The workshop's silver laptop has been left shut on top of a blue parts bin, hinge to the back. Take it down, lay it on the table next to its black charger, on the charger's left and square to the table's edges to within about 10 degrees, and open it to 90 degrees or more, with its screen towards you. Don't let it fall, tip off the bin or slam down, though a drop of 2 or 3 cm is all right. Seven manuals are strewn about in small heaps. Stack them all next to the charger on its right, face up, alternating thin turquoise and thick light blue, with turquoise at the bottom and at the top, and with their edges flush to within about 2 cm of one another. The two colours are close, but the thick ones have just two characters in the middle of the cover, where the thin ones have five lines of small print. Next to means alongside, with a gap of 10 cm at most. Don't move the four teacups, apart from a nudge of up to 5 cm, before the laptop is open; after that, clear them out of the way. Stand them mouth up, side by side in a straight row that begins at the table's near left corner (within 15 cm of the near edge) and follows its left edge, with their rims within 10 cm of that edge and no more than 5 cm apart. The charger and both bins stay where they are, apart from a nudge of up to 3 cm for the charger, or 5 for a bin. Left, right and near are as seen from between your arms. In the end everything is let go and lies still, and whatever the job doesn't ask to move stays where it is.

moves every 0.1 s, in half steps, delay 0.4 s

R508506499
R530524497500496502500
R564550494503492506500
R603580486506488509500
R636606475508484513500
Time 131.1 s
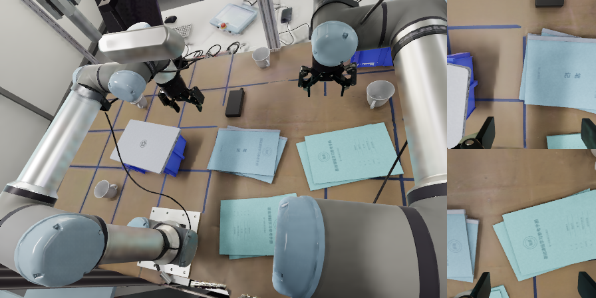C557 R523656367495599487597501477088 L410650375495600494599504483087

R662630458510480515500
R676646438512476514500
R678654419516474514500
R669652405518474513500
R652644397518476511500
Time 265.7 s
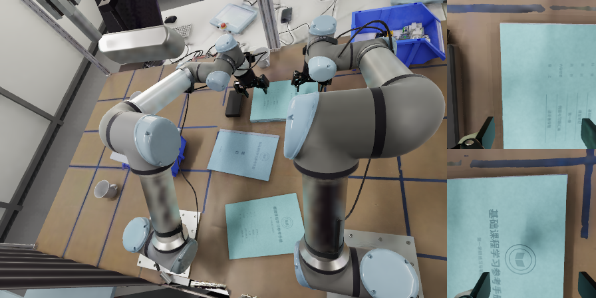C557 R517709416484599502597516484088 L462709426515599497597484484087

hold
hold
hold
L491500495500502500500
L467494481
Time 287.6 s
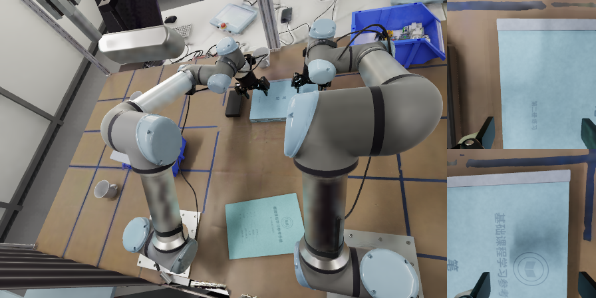C557 R517711416484599502597516483088 L462711425516599497597484483087

R502494500
R502496500
L500504500
L500506500
L500506500
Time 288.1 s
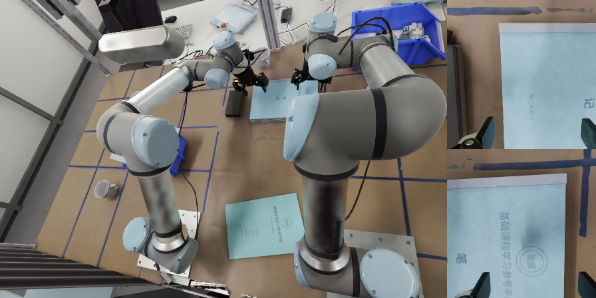C557 R517707416484599502597516483088 L462706426516599497597484483087

L500506500
L500506498
L500506498
L500504498
hold
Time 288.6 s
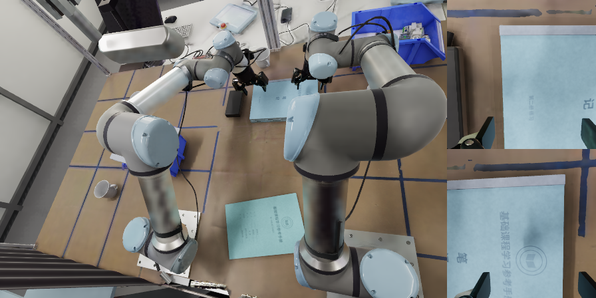C557 R517706416484599502597516483088 L462706426516599498597484483087

hold
hold
L503496491
L507484469500498502500
L514470433
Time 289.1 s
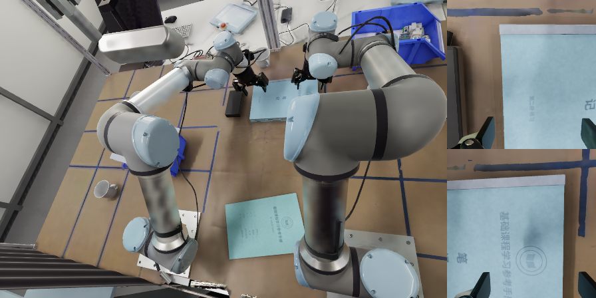C557 R517706416484599502597516483088 L462707426516599497597484483087

L521448389500494502500
L526430344500492502500
L525420298500490502500
L518416254502488500500
L511434298502492500500
L498438271502490500500
L482446246502490500500
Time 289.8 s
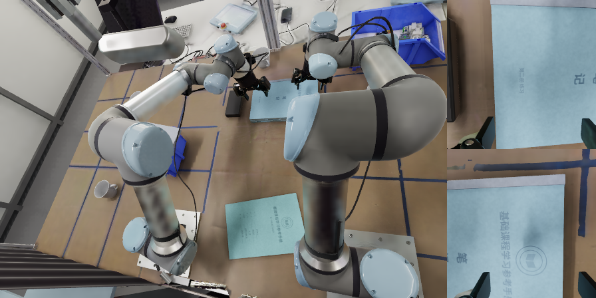C557 R517706416484599502597516483088 L464702414515599497598485486087

L482458292500490500500
L466466260500490500500
L446478235500488500500
L452486285502490500500
L434498259502488500500
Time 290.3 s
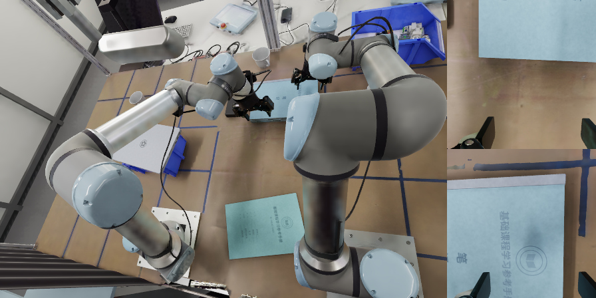C557 R517706416484599502597516483088 L465692379515599498598485491087

L416514246502488500500
L428516299502490500500
L411532283502490500500
L397548281502488500500
L383564273500488498500
